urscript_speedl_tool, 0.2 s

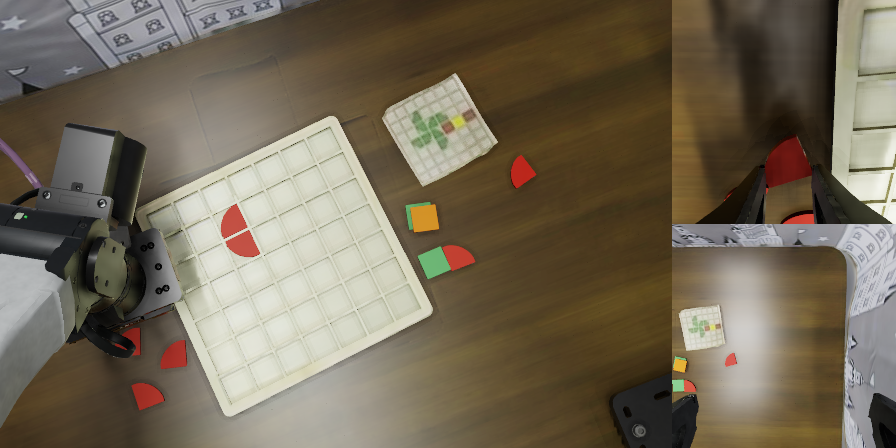R 291 456 241, -17 90 39, 94 3 35, 90. L -185 730 60, 0 100 -2, 93 1 37, 23. Camera 757, 0 99 17, 100 0 0

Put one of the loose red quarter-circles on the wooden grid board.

speedl(in_tool([0.000, 0.000, 0.000, 0.00, 0.00, 0.00]), a=5) # right
rq_move(0) # right
speedl(in_tool([0.012, 0.140, -0.040, 0.00, 0.04, 0.26]), a=5) # left
rq_move(206) # left
